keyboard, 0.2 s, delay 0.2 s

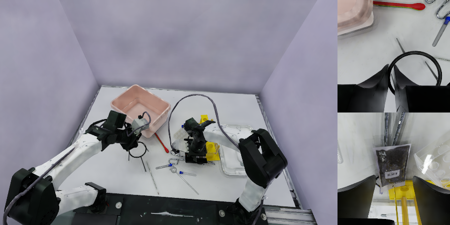R 159 807 369, -10 99 0, -1 0 100, 69. L -154 720 390, 51 78 37, 60 -1 -80, 9. Camera 835, 0 78 63, 100 0 0

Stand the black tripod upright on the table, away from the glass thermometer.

R> d1 f2 s1 x1 L> x9
